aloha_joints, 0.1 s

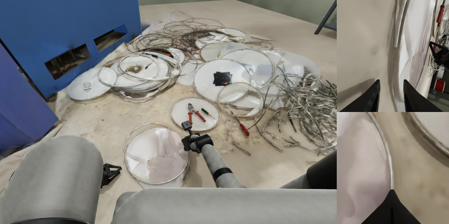R joints 8 -8 -11 -77 -25 36 -17, 546 -37 21, 53 25 -81, 44 -90 1, 0. L joints 14 38 11 -71 58 57 -47, 373 305 29, 51 -70 -50, 29 -40 87, 28. Torso joints 14. Base. Camera 64 60 748, 70 1 -71, 1 -100 0
[0.241, 0.664, 0.200, -1.244, 1.021, 0.996, -0.815, 0.31, 0.131, -0.136, -0.185, -1.344, -0.442, 0.636, -0.298, 0.00, 0.014, 0.000, 0.000, 0.000]

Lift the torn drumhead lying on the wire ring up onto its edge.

[0.236, 0.660, 0.196, -1.235, 1.015, 0.991, -0.819, 0.33, 0.139, -0.139, -0.191, -1.351, -0.444, 0.640, -0.289, 0.00, 0.014, 0.000, 0.000, 0.000]
